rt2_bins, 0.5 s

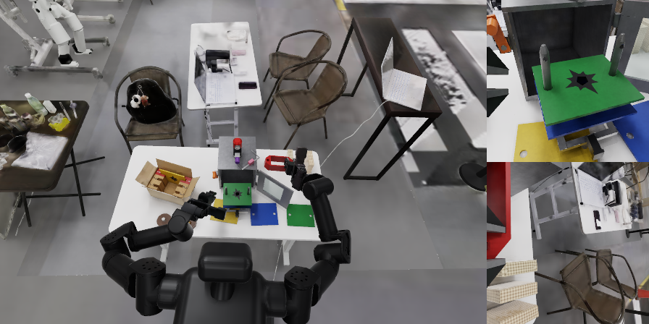R 662 -266 266, 83 8 -56, 4 -99 -9, 27. L 476 114 190, 70 -27 -66, -64 16 -75, 15. Camera -106 -48 1380, 56 2 -83, 6 -100 2

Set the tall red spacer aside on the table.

0 141 101 91 126 128 127 255 109 94 120 120 96 129 207
